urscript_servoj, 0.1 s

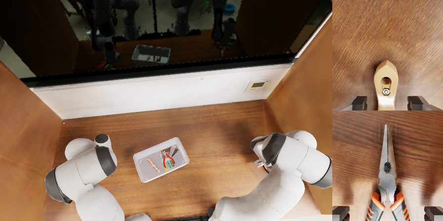R joints -34 29 -11 -141 28 169 -39, 287 -597 22, -1 1 -100, 22 -97 -1, 77. L joints 16 28 8 -139 34 161 89, 405 439 26, -15 21 -97, -80 -60 0, 43. Camera 65 49 1203, 50 -3 -87, -10 -99 -2
servoj([-0.6005, 0.5104, -0.1833, -2.4693, 0.4801, 2.9424, -0.6799]) # right
rq_move(3) # right
servoj([0.2769, 0.4913, 0.1479, -2.4345, 0.5882, 2.8049, 1.5485]) # left
rq_move(115) # left

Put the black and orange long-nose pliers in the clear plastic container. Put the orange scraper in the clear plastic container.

servoj([-0.6156, 0.5285, -0.1681, -2.4607, 0.4884, 2.9563, -0.6892]) # right
rq_move(2) # right
servoj([0.2706, 0.5164, 0.1540, -2.4223, 0.5942, 2.8180, 1.5381]) # left
rq_move(116) # left
